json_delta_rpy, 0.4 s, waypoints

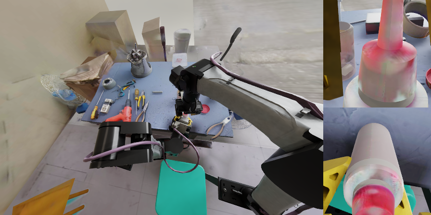R 269 -23 134, -4 2 -100, 30 -95 -3, 49. L 266 -17 84, 98 -18 -6, -18 -98 1, 41. Camera 60 -2 568, 45 21 -87, 23 -97 -12

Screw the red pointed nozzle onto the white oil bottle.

{"right": {"position": {"x": 6.3, "y": 1.3, "z": -3.1}, "rotation": {"roll": -0.7, "pitch": -2.5, "yaw": 2.2}, "grip": 0.51}, "left": {"position": {"x": -1.2, "y": 0.7, "z": 2.9}, "rotation": {"roll": 0.9, "pitch": 0.3, "yaw": 0.0}, "grip": 0.28}}
